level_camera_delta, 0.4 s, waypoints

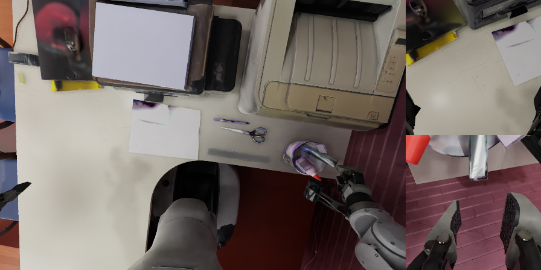R 425 565 -200, 24 91 35, 0 -36 93, 41. L -495 387 -137, 39 55 73, 88 1 -48, 121. Camera 747, -5 99 -14, 100 5 0

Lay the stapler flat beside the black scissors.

R508547512499502492500
